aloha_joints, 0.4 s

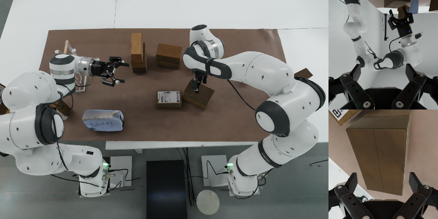R joints 17 4 10 -117 2 98 -28, 386 -184 122, -39 -13 -91, 79 -56 -26, 88. L joints -8 -11 11 -141 -77 78 -47, 380 191 296, -19 -98 0, 98 -19 0, 88. Camera -140 10 1135, 37 1 -93, -1 -100 -1
[-0.146, -0.193, 0.197, -2.458, -1.336, 1.359, -0.828, 1.00, 0.295, 0.071, 0.171, -2.034, 0.038, 1.718, -0.494, 1.00]

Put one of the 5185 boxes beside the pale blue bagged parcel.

[-0.146, -0.193, 0.197, -2.458, -1.336, 1.359, -0.828, 1.00, 0.311, 0.050, 0.178, -2.097, 0.041, 1.785, -0.482, 1.00]
